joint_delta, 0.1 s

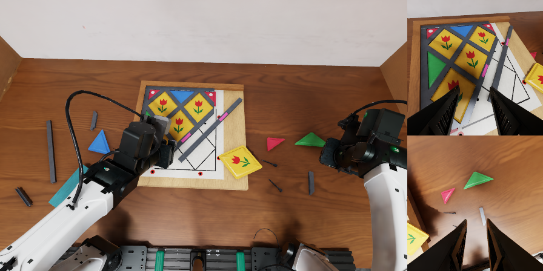R joints -21 72 60 -54 0 1, 270 -361 172, 38 -15 -91, -39 -92 0, 32. L joints -26 70 40 -14 0 -9, 314 102 146, 65 -29 -70, -32 -94 10, 49. Camera 48 -1 751, 43 -1 -90, 1 -100 2

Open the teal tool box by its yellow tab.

R500500500500500500501 L555422477384426372506
